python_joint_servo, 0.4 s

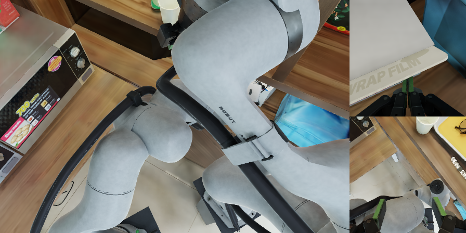R joints 2 -58 5 -124 0 91 10, 282 -175 603, 43 -3 -90, -4 -100 2, 74. L joints -47 51 -30 -96 -30 180 68, 263 -541 70, -4 -67 -74, -100 7 0, 0. Camera -64 38 1037, 38 -20 -90, -47 -88 0
right.servo_j([0.027, -1.009, 0.093, -2.159, 0.004, 1.587, 0.174])
right.gripper.move(0.074)
left.servo_j([-0.817, 0.892, -0.521, -1.680, -0.528, 3.146, 1.181])
left.gripper.move(0.000)

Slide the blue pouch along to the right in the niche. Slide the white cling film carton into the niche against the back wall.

right.gripper.move(0.075)
left.servo_j([-0.815, 0.902, -0.524, -1.675, -0.519, 3.145, 1.181])
